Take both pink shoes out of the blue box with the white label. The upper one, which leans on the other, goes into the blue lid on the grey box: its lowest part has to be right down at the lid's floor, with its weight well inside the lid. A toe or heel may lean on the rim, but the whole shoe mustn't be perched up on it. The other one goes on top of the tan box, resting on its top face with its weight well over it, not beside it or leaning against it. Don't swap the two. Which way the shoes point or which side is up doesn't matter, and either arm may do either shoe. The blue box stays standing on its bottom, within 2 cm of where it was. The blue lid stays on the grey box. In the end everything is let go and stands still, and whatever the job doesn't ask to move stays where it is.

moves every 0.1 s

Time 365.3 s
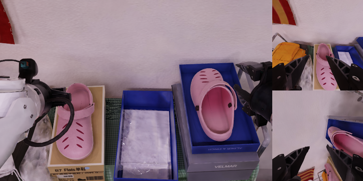C552 R563641367472537589507593463059e585677259 L452652363502572569600497500059e425596244

L499501500
hold
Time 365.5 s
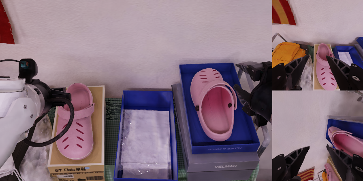C552 R563641367472537589507593463059e585677259 L452652363501572569600498500059e425596244

hold
hold
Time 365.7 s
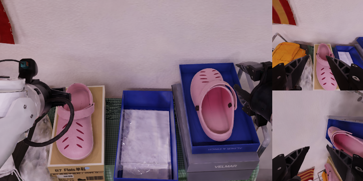C552 R563641367472537589507593463059e585677259 L452652363501572569600498500059e425596244

hold
hold
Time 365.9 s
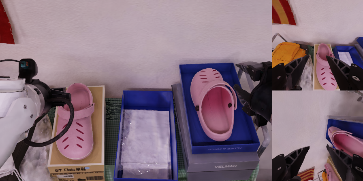C552 R563641367472537589507593463059e585677259 L452652363501572569600498501059e425596244

done
